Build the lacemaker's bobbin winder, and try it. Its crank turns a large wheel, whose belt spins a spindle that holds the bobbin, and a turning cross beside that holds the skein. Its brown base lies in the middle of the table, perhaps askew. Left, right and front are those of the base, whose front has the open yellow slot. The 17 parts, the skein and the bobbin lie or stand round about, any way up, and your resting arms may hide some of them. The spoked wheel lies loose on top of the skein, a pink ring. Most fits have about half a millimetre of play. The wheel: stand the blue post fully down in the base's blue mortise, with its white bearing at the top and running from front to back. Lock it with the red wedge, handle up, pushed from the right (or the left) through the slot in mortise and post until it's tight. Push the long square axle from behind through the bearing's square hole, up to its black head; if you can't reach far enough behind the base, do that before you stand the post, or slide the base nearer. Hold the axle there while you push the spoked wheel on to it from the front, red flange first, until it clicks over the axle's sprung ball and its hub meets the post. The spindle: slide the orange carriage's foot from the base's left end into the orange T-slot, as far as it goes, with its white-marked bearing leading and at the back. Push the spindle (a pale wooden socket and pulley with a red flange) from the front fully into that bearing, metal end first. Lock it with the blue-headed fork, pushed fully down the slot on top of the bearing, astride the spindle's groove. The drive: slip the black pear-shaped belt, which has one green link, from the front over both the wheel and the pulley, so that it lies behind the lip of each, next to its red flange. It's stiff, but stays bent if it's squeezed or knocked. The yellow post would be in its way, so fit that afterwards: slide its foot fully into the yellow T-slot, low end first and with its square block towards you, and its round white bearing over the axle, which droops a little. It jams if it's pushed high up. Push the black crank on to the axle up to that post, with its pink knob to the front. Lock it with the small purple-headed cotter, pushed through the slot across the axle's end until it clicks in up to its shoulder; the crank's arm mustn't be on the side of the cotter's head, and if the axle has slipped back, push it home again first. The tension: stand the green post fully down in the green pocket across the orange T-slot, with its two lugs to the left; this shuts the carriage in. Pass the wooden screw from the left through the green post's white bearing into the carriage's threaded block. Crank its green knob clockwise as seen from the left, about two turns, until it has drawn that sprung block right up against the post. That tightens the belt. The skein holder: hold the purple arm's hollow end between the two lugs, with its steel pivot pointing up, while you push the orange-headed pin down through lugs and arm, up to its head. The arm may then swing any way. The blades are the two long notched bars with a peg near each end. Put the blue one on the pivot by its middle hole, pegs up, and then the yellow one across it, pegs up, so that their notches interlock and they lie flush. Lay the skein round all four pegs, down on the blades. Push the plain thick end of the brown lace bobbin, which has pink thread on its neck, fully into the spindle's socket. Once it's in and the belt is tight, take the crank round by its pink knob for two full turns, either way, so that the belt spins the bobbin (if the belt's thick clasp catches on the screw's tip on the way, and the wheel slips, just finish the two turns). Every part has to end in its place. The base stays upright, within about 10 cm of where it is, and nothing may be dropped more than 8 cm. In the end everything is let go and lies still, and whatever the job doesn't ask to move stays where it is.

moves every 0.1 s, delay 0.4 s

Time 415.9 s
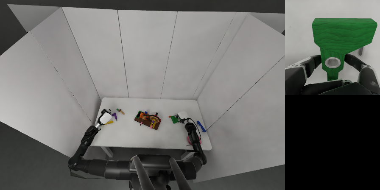C550 R597775403491599512470486594037e621759309 L422741406476533591590473533034e390735295

R461450492507495528490
R463448491506495529490
R468445490505496530490
R470444489504497531490
R476442489503499533490
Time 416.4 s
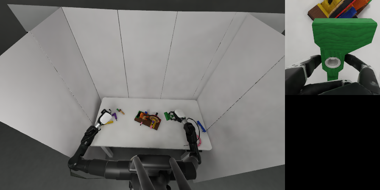C550 R573756401447582519468459586037e613764311 L422741406476533591590473533034e390735295

R479442488501499535490
R484447489499499535490
R488451490498500533490
R493462493497501528490
R496469494496501524490
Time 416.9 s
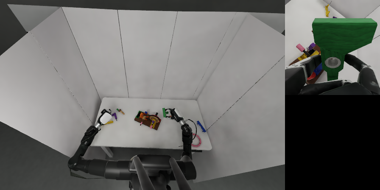C550 R557731395410541517490443581037e598771313 L422741406476533591590473533034e390735295

R498479496498500521490
R500486498497500512490
R500488498495500511490e382462537
R502491499495501508490e390462538
R496486496496498512490
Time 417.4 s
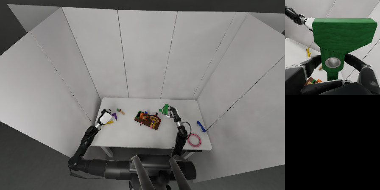C550 R551714391401494516517447583037e576775316 L422741406476533591590473533034e390735295

R494485496500498509490
R500488498503500503490
R503495500
R502497501
R502497500
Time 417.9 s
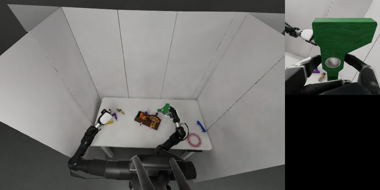C550 R550712391403483516522455586037e547768324 L422741406476533591590473533034e390735295

R501498500
hold
hold
R502499501e504501500
R505499502502503497490e512506498
